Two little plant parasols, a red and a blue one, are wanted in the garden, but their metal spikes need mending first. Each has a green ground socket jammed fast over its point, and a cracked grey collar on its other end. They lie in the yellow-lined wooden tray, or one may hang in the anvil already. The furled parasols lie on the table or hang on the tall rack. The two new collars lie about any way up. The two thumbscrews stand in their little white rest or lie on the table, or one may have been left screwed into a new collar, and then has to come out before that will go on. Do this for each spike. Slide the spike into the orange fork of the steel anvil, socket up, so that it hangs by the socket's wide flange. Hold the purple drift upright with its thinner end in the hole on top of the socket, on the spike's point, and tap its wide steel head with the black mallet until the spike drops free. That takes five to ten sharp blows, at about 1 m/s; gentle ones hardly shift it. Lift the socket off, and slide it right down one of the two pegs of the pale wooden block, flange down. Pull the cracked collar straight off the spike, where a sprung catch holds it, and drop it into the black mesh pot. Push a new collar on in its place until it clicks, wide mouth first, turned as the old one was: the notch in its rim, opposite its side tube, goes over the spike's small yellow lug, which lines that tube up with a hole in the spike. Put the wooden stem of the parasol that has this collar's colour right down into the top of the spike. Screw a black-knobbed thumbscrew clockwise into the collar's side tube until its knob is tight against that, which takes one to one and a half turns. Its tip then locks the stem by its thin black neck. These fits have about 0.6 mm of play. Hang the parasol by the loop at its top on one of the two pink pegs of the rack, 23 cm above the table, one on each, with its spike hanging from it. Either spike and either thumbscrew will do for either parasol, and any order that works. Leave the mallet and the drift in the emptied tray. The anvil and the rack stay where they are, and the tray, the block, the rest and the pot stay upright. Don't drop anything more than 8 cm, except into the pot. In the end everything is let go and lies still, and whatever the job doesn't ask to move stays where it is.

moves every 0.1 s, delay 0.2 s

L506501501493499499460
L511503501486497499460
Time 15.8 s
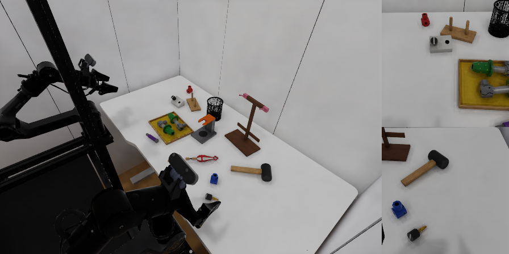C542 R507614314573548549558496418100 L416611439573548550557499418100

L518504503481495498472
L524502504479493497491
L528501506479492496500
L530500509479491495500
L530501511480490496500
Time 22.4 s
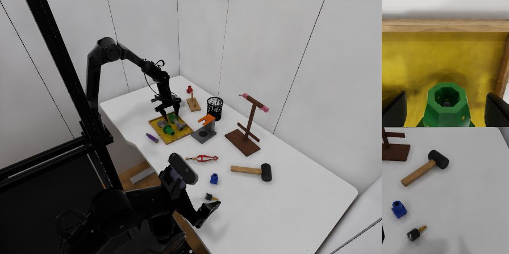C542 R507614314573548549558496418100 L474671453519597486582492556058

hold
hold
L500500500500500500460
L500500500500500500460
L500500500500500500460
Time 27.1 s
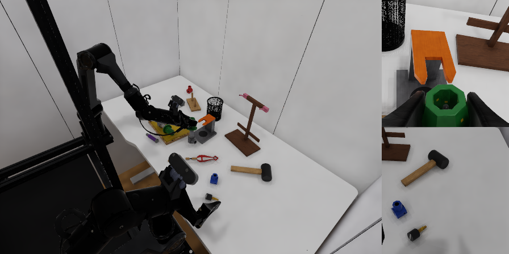C542 R507614314573548549558496418100 L504645417583545534547479414030

L511488506511498496490
L511490506506499496490
L511490506504499496490
L512490508504499495490
L513489508505499495490
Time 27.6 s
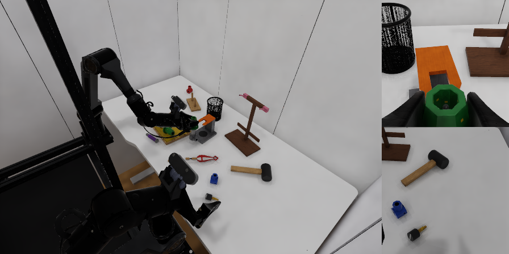C542 R507614314573548549558496418100 L506645418582538543547496412030

L511488506504499495490
L509487504502500495490
L507487503502500496490
L507487502501500496490
L507487502501500496490
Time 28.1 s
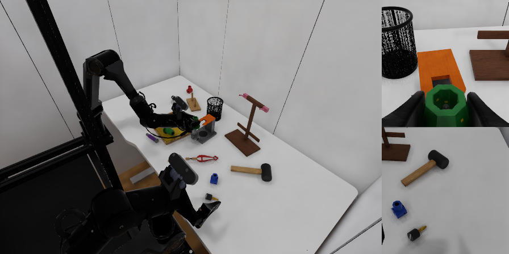C542 R507614314573548549558496418100 L508646420582536544548499412030

L507487502501500496490
L505489502501500496490
L503492502501500497490
L502494501
L501496500
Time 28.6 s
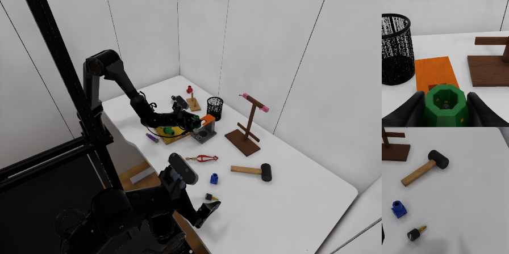C542 R507614314573548549558496418100 L509644420583534544547499412030

L500497500
hold
hold
hold
hold
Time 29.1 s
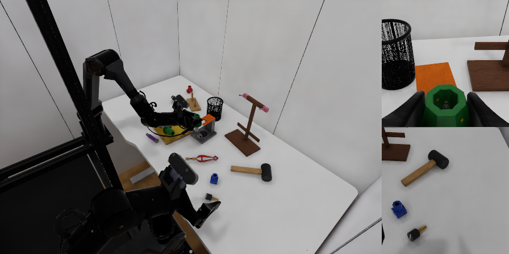C542 R507614314573548549558496418100 L509643420583532545547499412030

hold
L502501502
L505501504500500501490
L507501504
L508502503500501502490
L508505502500502503490
L508507501501503504490
L507508500501503504490
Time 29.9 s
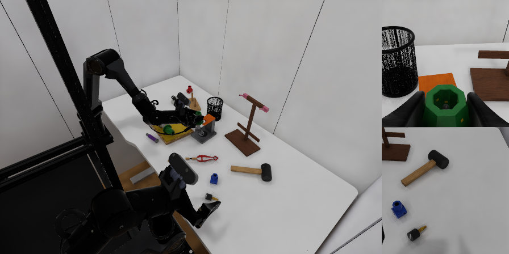C542 R507614314573548549558496418100 L511641423583531546549498413030

L506508500500502504490
L507509501500502504490
L507509502500502503490
L507509503500502503490
L507509503499502503490
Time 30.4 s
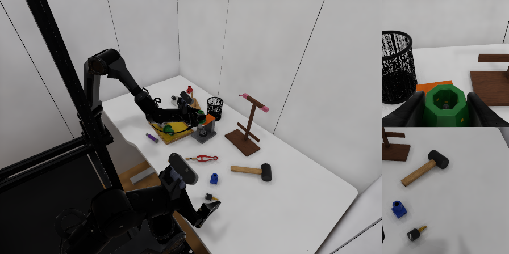C542 R507614314573548549558496418100 L514641425583532545548499412030

L507509503499501503490
L507509503
L506511502
L506512502
L504512501500502502490
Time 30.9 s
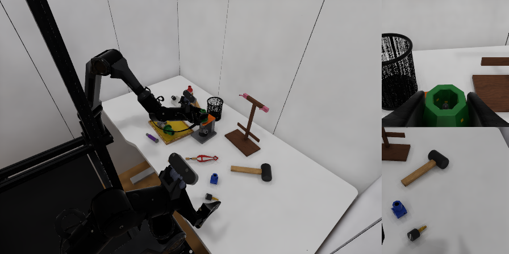C542 R507614314573548549558496418100 L517641427583532545548499412030

L503510499
L501509498
L500509498
L500508498
L500508498
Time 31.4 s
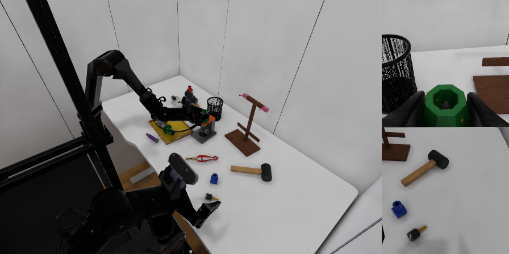C542 R507614314573548549558496418100 L518642428584531544547500412030

L500507498
L500505498
L500503499
hold
hold
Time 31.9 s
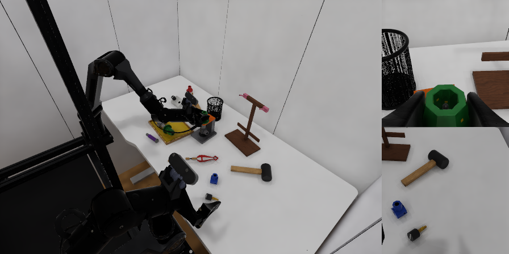C542 R507614314573548549558496418100 L518644427584533544546500411030

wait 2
R500500500500500500460 L500501500500500501518
R500500500500500500460 L500500500500500501518
R500500500500500500463 L500500500500500501514
R500500500500500500483
R500500500500500500494
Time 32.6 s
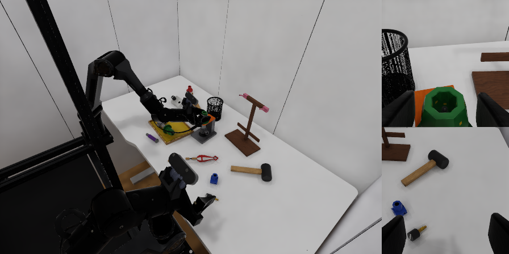C542 R507614314573548549558496418065 L518644427584533544546500411045

hold
hold
hold
R510501505502505506500 L496496497500500499500
R521501510505509511500 L492493493500500498500
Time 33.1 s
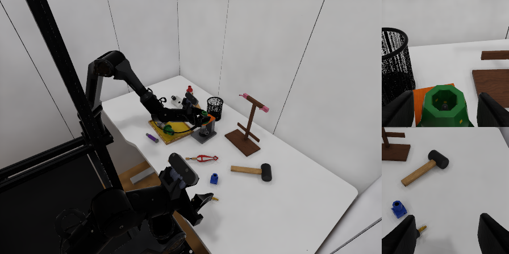C542 R507614314573548549558496418048 L518644427583534544546500411047

R525500513506510512500 L479491489500503500500
R523499514506508510500 L467492483501505503500
R519499511504506507500 L465493483501506504500
R519499511504505506500 L473500486502510507500
R520498513504505506500 L480507489502515510500
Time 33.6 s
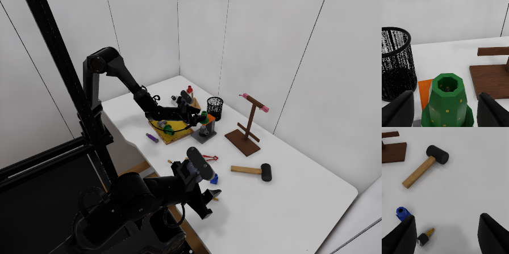C542 R514615319569556545550509414048 L512641424584535541544500410047

R523499517504505507500 L485514489502518513500
R525500521504505508500 L488518490502520514500
R525499523504505508500 L488519489502520514500
R524499524505504507500 L487520488502520515500
R522501526504504508500 L486520486502519515500
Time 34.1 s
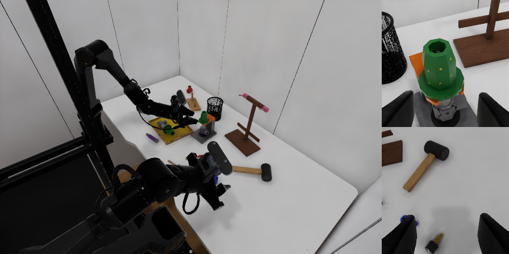C542 R520618324565563543543517411048 L505643421585545526527505404047

R521503529504504508500 L484520486502519515500
R519505530504504509500 L481520485502519515500
R519506528502504507500 L478519485503519515500
R517508528501503507500 L475518484503519515500
R515510528501503507500 L473518485503519516500
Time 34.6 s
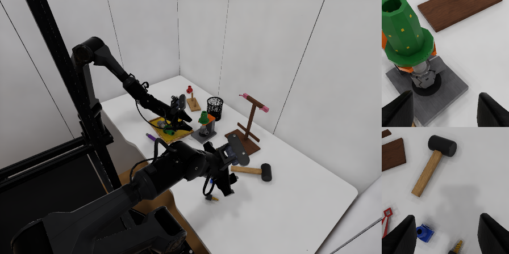C542 R529622335556572541532526409048 L500650415578563503497509400047

R513512528500503507500 L469517486503519516500
R512513528499503507500 L467516486504518516500
R511514528498504507500 L464515488505518516500
R510516528498504507500 L462515490505517517500
R508518527497504507500 L460514493505516517500
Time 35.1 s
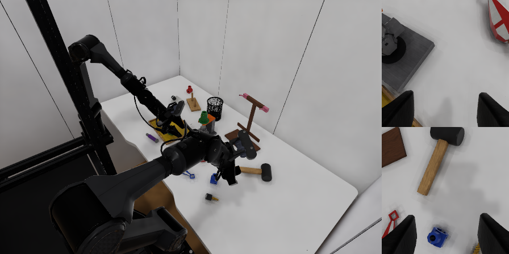C542 R533629345548580537524528407048 L489655409562577488470509405047

R507519526496504507500 L458513495506516518500
R507523527494506507500 L460511498506514517500
R506527527491508508500 L461510500507513516500
R505524522492507507500 L469508501506510512500
R505526519489509506500 L469507505506509513500
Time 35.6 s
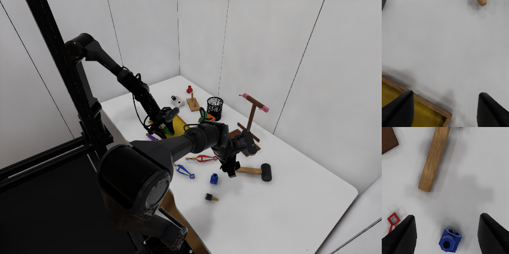C542 R535640355539588527514524404048 L475659406540590482448506415047

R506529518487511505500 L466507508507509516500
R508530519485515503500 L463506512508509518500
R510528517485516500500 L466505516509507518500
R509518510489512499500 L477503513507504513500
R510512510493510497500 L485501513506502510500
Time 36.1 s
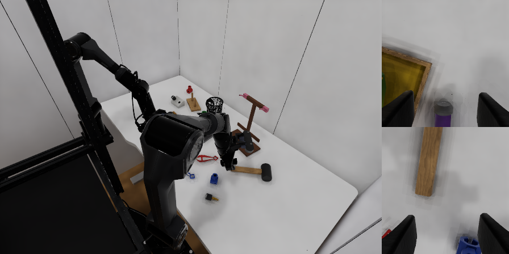C542 R537652365533594507497509400048 L462661409519597486436502423047

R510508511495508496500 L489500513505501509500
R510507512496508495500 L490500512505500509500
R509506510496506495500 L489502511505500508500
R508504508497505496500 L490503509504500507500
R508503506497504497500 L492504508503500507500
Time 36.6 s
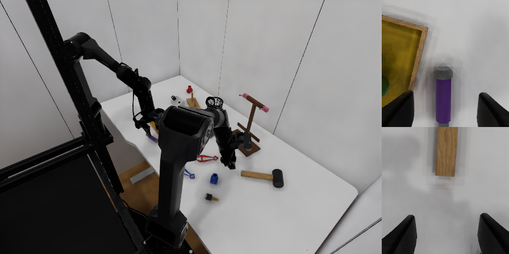C542 R541658370536593495484501401048 L457660414508599493433500426047

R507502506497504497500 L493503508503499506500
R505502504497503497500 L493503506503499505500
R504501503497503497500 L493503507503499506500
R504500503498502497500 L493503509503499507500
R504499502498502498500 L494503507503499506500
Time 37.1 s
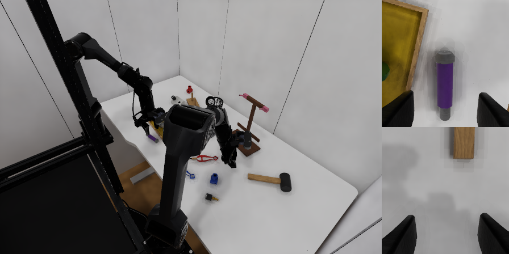C542 R543661373538592491479499402048 L455660416502600496433498425047

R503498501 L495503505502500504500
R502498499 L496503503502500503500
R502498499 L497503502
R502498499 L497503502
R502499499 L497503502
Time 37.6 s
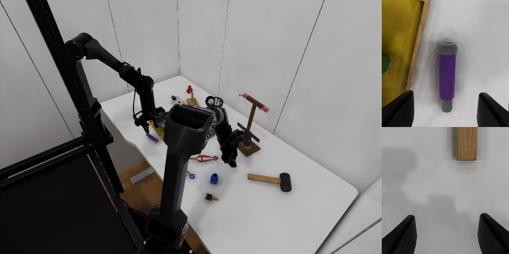C542 R543661373539592490478499403048 L455660418498600498434497425047

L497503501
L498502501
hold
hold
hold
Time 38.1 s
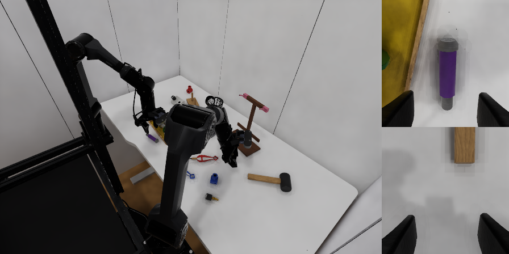C542 R544661373540591489477498403048 L454660418497600499434497425047

R510499495500500497500 L499515500
R520498491499501494500 L499530500500499500500
R525498488499501493500 L499537500
R521499489499501495500 L502529499
R519502488499501495500 L503518499500499497500
R517505487499501496500 L503512500
R517506487499501496500 L501509500
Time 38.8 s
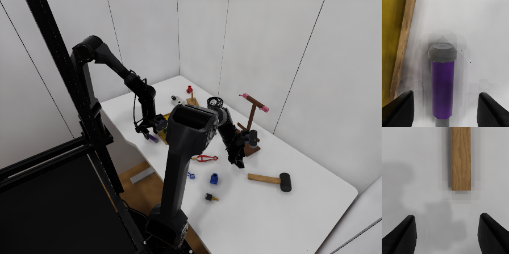C542 R551659371546588487476498403048 L453671418494600499435496424047

R515506488499500497500 L501508500
R512505490500500497500 L501507500
R509505491 L501506500
R508505492500500498500 L500505500
R508505492 L500505500
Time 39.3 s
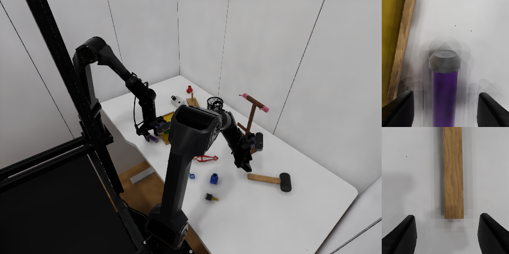C542 R557659367552584485475498403048 L453674418495600500435497424047

R508505492500501499500 L500505500
R507505493500501499500 L500505500
R504505494 L501503500
R501505496 L501502500
R500505497
